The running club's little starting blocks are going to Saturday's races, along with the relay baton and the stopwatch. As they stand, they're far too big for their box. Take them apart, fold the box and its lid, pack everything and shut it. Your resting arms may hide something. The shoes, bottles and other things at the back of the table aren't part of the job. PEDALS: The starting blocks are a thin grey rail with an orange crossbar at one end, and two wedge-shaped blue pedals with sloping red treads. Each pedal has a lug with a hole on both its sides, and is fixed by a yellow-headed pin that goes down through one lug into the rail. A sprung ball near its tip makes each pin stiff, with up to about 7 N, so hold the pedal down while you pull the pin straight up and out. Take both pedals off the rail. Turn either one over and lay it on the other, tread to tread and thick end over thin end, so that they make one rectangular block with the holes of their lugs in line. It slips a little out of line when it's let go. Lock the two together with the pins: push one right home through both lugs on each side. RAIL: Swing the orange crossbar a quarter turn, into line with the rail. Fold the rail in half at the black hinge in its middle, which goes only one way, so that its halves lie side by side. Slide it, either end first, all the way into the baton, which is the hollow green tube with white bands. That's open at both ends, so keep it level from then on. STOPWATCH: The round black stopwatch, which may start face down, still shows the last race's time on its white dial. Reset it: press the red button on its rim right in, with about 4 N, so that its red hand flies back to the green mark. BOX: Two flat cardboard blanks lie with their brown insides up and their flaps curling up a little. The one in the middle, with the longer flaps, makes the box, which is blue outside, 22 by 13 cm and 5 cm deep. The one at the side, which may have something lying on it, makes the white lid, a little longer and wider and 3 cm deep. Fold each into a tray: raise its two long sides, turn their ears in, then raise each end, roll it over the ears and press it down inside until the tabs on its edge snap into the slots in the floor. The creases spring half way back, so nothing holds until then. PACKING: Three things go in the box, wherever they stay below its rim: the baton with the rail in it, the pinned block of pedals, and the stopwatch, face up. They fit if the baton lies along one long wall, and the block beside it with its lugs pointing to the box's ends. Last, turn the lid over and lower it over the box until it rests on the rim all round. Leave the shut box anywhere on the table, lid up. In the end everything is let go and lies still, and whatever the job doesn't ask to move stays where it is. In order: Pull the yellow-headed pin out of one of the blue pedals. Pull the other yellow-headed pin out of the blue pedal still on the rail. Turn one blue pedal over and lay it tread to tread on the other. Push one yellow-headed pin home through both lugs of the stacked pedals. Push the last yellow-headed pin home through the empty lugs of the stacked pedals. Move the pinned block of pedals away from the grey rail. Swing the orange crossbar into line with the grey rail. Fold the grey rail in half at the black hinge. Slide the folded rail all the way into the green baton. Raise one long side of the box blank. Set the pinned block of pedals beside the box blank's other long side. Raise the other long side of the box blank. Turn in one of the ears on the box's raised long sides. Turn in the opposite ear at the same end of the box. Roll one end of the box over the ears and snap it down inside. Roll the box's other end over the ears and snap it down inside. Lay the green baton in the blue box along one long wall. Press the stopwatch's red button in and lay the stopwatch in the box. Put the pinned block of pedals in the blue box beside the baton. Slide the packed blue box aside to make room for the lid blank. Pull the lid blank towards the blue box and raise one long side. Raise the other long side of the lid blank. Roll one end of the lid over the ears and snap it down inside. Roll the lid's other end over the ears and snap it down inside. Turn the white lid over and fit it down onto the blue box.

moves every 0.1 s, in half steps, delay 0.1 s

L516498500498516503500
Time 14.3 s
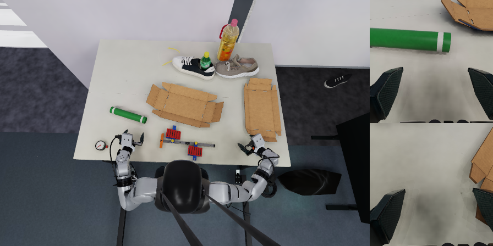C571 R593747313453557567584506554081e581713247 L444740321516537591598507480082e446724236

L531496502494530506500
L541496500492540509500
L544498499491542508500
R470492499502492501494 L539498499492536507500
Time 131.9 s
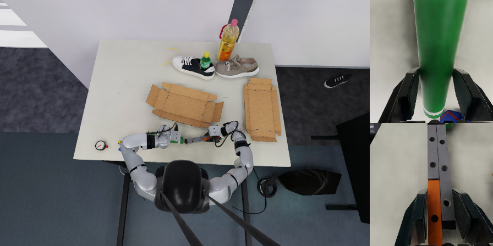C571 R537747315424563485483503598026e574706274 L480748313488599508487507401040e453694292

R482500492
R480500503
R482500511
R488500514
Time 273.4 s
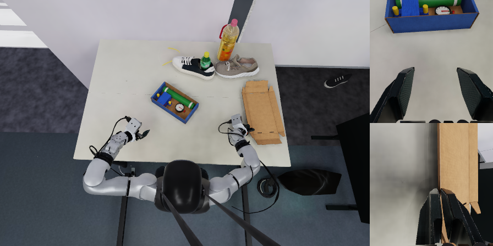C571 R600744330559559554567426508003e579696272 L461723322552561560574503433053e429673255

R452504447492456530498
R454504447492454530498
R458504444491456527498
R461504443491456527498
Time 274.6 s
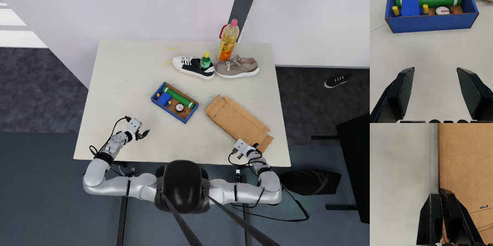C571 R587744305484580558560461570002e585674247 L461723322552561560574503433053e429673255

R497500461482460508499
R497500461482460508499
R495502460482460508499
R497500461482460508499
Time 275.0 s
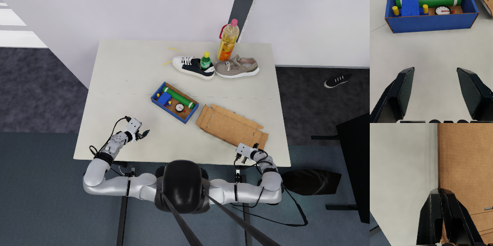C571 R585744300466583544540471587002e585675248 L461723322552561560574503433053e429673255

R497500461482460508499
R490500460482462508499
R482500462482464508499
R461500467483470506499
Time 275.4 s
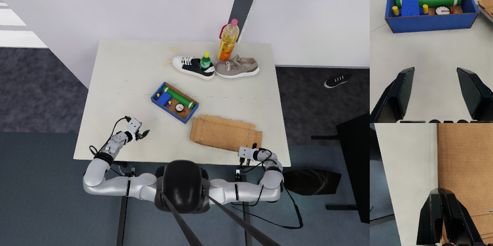C571 R583744295454585526518481596002e586678249 L461723322552561560574503433053e429673255

R445502471484474505499
R429502479485484503499
R421502485485492503499
R427504487486496501499
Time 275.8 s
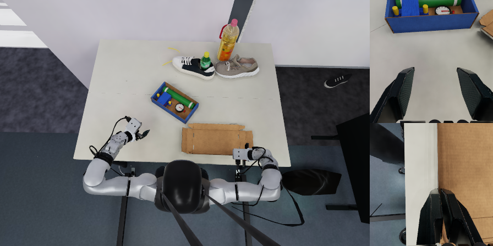C571 R572744292449585511503489599002e586678250 L461723322552561560574503433053e429673255

R427502491488498500499
R424502492488498500499
R429502492488498500499
R428502494491500500499
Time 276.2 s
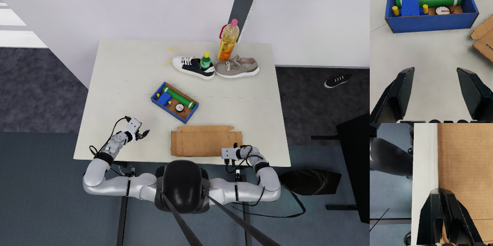C571 R559744291448586503499496600002e586677250 L461723322552561560574503433053e429673255

R424502496491502500499
R431502496493502501499
R431504496493504501499
R434504495495506502499
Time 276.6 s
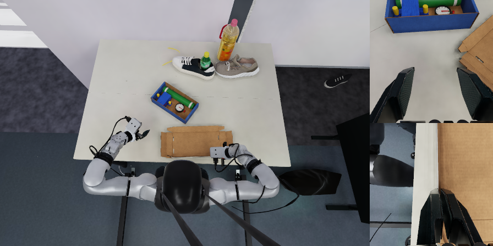C571 R546744291449586500497499600002e586680253 L461723322552561560574503433053e429673255

R436504496495506502499
R461504492495506502499e501530514
R472502493496506500499e500528512
R472502496497506501499
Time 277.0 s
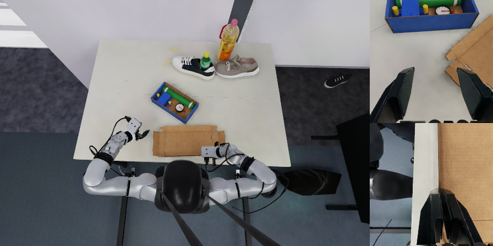C571 R537744292448586500499499600002e586684258 L461723322552561560574503433053e429673255

R470502497
R474502497
R480502495496504500499
R481502494
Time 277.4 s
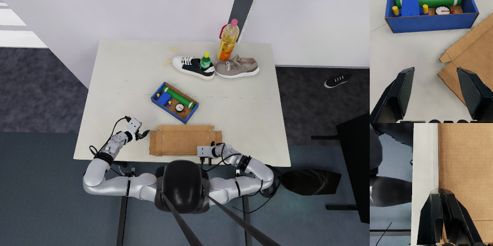C571 R532744292449586501500499600002e585688261 L461723322552561560574503433053e429673255

R482502492
R483502493
R485502494
R490502494
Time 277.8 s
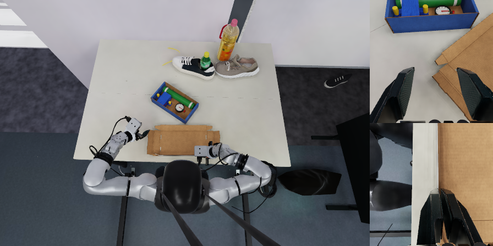C571 R529744292449586501500499600002e584690263 L461723322552561560574503433053e429673255

R495502493
R497502494
R498502492
R498502492
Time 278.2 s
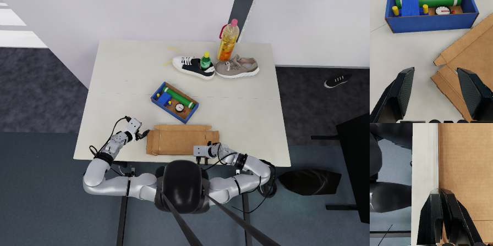C571 R528744292449586501501499600002e584690264 L461723322552561560574503433053e429673255

R498502492
R499502493
R498502495
R498502495
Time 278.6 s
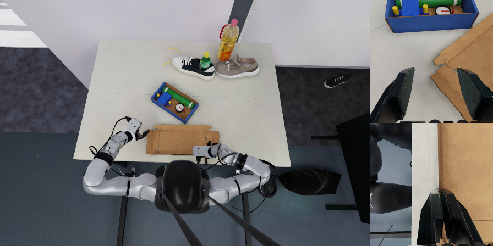C571 R528744292449586501501499600002e584691264 L461723322552561560574503433053e429673255

R500502496
R498502495 L518510501496514507505
R500502496 L535518503493528512505
R500502496 L543524506492538518506
R500502496 L537526503493540521500
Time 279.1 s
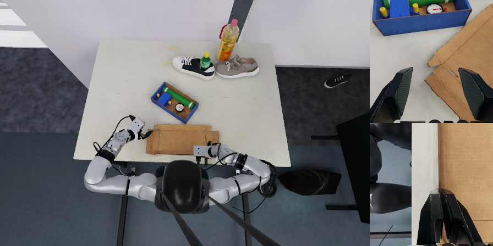C571 R528744292449586502502499600002e584691264 L466725323556564553566504425059e429676259

R500502496 L535526503493538524506
R500502496 L537528503493538524505
R500502496 L536528504493538524507
R500502496 L535528503492538523505
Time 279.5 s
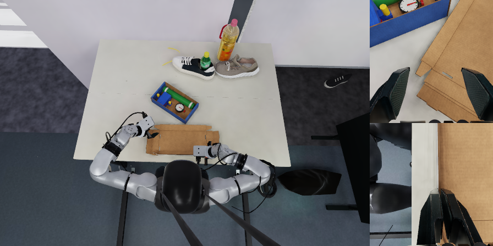C571 R528744292449586502502499600002e584691264 L474729323560572535544507411066e430683267

R500502496 L535528503492538523506
R500502496 L535530503492538523505
R500502496 L533528503493534521507
R500502496 L526524503495530518505
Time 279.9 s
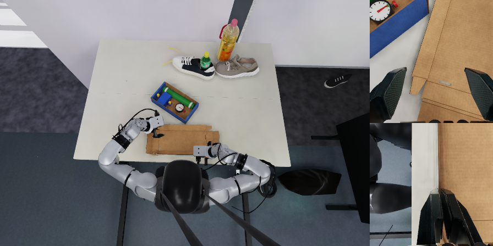C571 R528744292449586502502499600002e584691264 L482734323557580517520506402074e435688277

R500502496 L520520502496524516500
R500502496 L512510502499516511500
R500502496 L512506502501514507500
R500502496 L514506503501514507500
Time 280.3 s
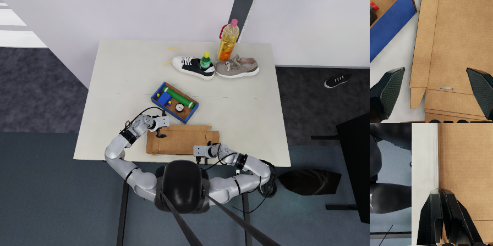C571 R528744292449586502502499600002e584691264 L486737323552585507507504400078e439689283

R500502496 L519506504501516507500
R500502496 L519504504499516506500
R500502496 L514504503499514506500
R500502496 L517504503499514506500
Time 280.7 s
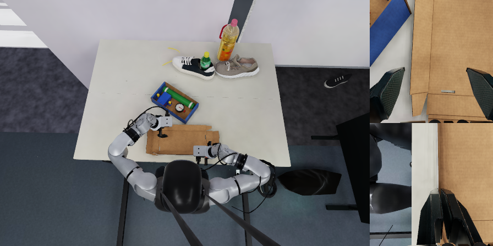C571 R528744292449586502502499600002e584691264 L488739323550587502499503400078e442690285

R500502496 L512502502502510505500
R500502496 L508500502503506504500
R500502496 L503496502
R500502496 L505494503
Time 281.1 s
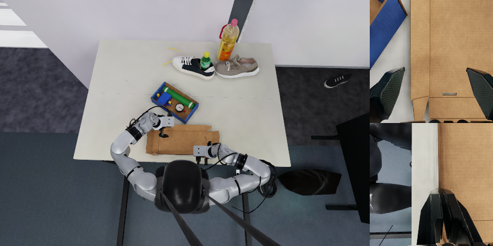C571 R528744292449586502502499600002e584691264 L489740323548588499495502400078e444690287

R500502496 L505494503
R500502496 L505494503
R500502496 L503498502
R500502496
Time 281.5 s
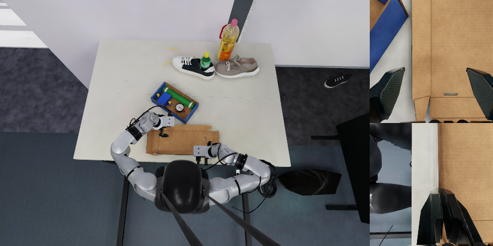C571 R528744292449586502502499600002e584691264 L490740324547588500494502400078e444690287

R500502496
R500502496
R500502496
R499502497 L502516501
R500502496 L503532502499500497500
R500502496 L503542504
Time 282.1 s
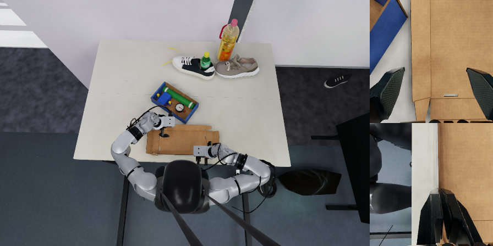C571 R528744292449586502502499600002e584691264 L490741323548588499493502400078e444691287

R500502496 L500544504
R500502496 L498542503
L499540502
R500502496 L498526492
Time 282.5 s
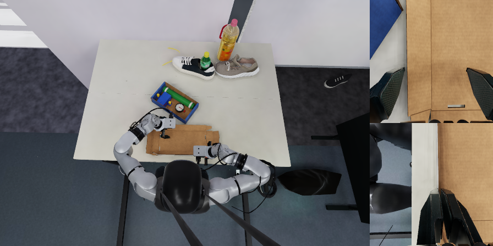C571 R528744292449586502502499600002e584691264 L491748324548587498493502400078e445694288

R500502496 L497512480
R500502496 L496504482
L500502488
L502494485
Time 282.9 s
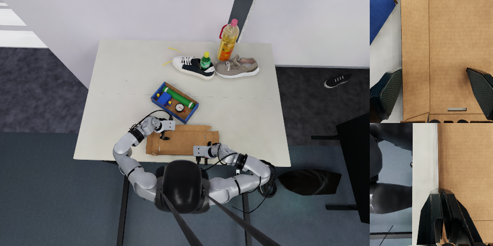C571 R528744292448586501501500600002e584691264 L490750323548588501494504400078e444695286

L501486478
L503480470
L506478469
R503502504 L507482463495502497500
